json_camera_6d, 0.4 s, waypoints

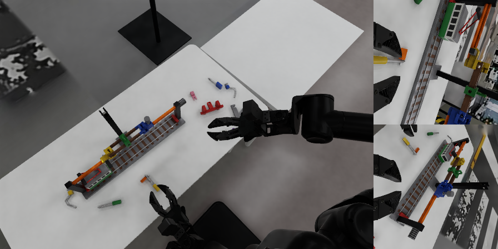R 90 20 840, -81 10 57, 16 -90 39, 16. L -126 272 945, -59 -55 59, 70 -72 2, 30. Camera 1053, 0 -39 -92
{"right": {"position": [0.090, 0.020, 0.840], "rotation": [-0.561, -0.413, -0.718, 0.162, -0.905, 0.394], "gripper": 0.016}, "left": {"position": [-0.126, 0.272, 0.945], "rotation": [-0.409, -0.424, -0.808, 0.695, -0.718, 0.025], "gripper": 0.030}}

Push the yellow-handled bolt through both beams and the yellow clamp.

{"right": {"position": [0.090, 0.020, 0.840], "rotation": [-0.561, -0.412, -0.718, 0.162, -0.905, 0.393], "gripper": 0.017}, "left": {"position": [-0.102, 0.299, 0.969], "rotation": [-0.213, -0.563, -0.799, 0.750, -0.618, 0.235], "gripper": 0.031}}
